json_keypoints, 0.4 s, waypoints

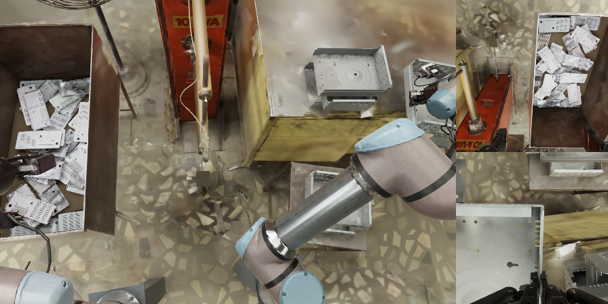R 537 -854 181, 19 -5 -98, 27 96 0, 4. L 373 308 538, 48 0 -88, 1 100 1, 88. Camera 145 -9 1165, 29 -13 -95, -16 -98 9
{"right": {"points": [514.1, -847.5, 298.6, 533.4, -865.4, 180.8, 540.0, -841.9, 180.9]}, "left": {"points": [314.9, 307.9, 643.7, 373.0, 361.9, 538.8, 372.0, 254.4, 538.0]}}

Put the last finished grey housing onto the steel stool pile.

{"right": {"points": [374.6, -793.1, 402.4, 395.6, -809.1, 284.9, 400.9, -789.4, 285.0]}, "left": {"points": [314.9, 307.9, 643.7, 373.0, 362.0, 538.8, 372.0, 254.4, 538.0]}}
